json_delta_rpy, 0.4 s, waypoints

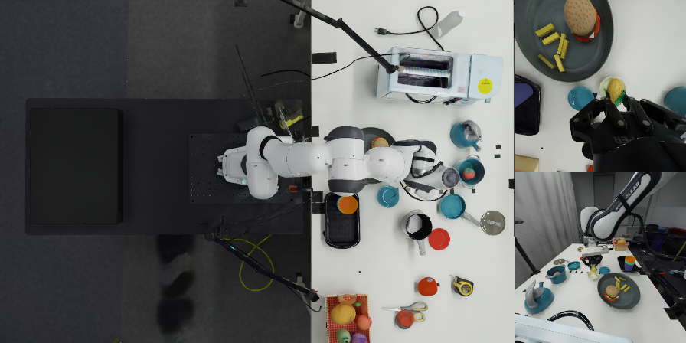R 654 -55 98, -1 1 -100, 95 30 0, 31. Camera -50 -53 1992, 2 1 -100, 100 -1 2

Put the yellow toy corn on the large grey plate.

{"arm": {"position": {"x": -68.4, "y": 24.1, "z": -2.5}, "rotation": {"roll": -0.8, "pitch": -0.1, "yaw": -24.8}, "grip": 0.00}}
